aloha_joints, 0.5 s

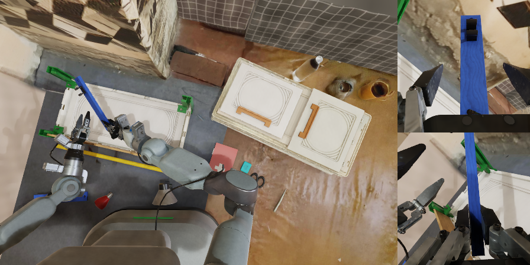R joints -32 73 -51 73 76 5 -1, 438 223 199, 44 82 -36, 57 -57 -60, 12. L joints 74 -37 15 -94 -94 -43 7, 457 278 255, 98 -11 -15, 3 -72 69, 80. Camera 303 -199 1137, 9 2 -100, 0 -100 -2
[1.285, -0.651, 0.255, -1.645, -1.639, -0.746, 0.115, 0.79, -0.565, 1.281, -0.897, 1.273, 1.329, 0.087, -0.022, 0.12]

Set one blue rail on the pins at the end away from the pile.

[1.246, -0.772, 0.155, -1.549, -1.562, -0.616, 0.119, 0.78, -0.565, 1.281, -0.897, 1.273, 1.329, 0.087, -0.022, 0.00]
